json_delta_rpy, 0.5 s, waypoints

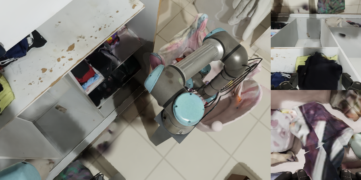R 93 -702 -715, 0 0 -100, 100 3 0, 53. L 377 320 298, 45 3 -89, -2 100 2, 88. Camera 13 18 907, 21 -21 -95, -71 -71 0

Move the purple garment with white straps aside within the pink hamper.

{"right": {"position": {"x": 1.0, "y": 2.2, "z": -39.1}, "rotation": {"roll": 0.1, "pitch": 0.0, "yaw": -0.1}, "grip": 0.25}}
